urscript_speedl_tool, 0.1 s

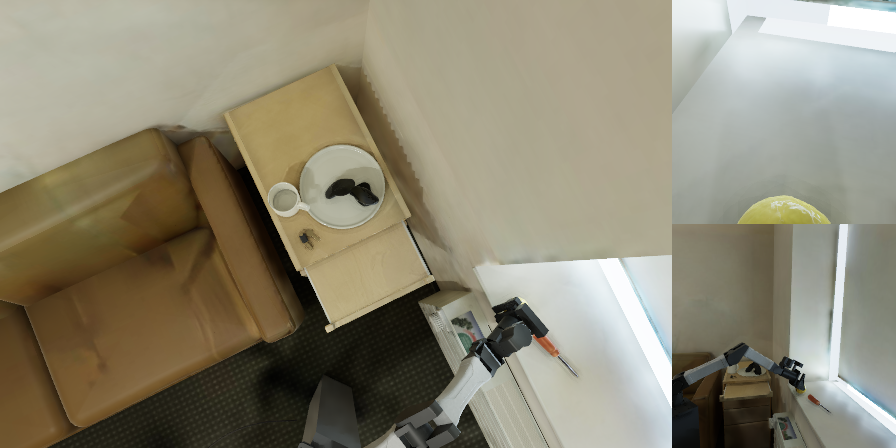R 527 1428 -81, 68 50 54, 63 0 -78, 60. Camera 1503, 0 99 12, 100 0 0

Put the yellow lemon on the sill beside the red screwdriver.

speedl(in_tool([-0.021, 0.001, 0.011, -0.01, 0.03, 0.00]), a=5)
rq_move(189)
